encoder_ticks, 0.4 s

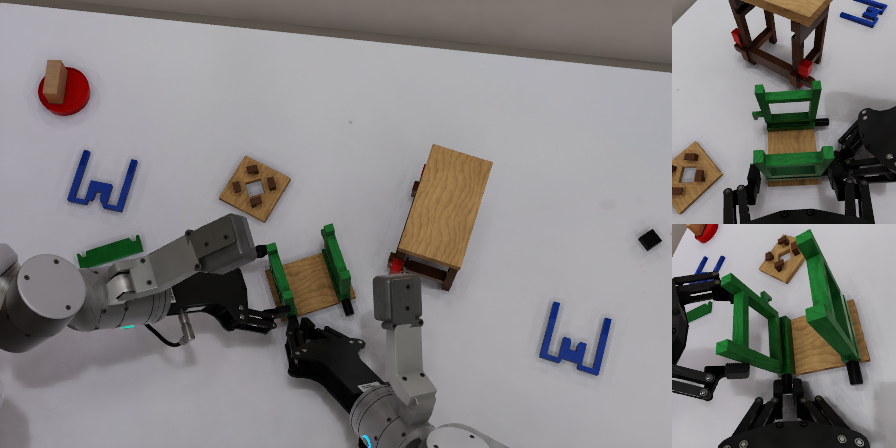R joints 32 29 -74 -104 84 10 -34, 406 112 19, 56 63 -54, 40 -77 -49, 9. L joints -32 66 53 -101 -39 17 -33, 440 148 70, 37 -67 -64, -88 -47 -2, 61. Camera 188 36 993, 33 5 -94, 16 -99 0
2410,2374,1201,864,3001,2161,1666,9,1689,2796,2646,900,1602,2243,1668,61

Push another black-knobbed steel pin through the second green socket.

2409,2377,1201,865,2997,2155,1675,21,1687,2795,2648,900,1602,2246,1661,20
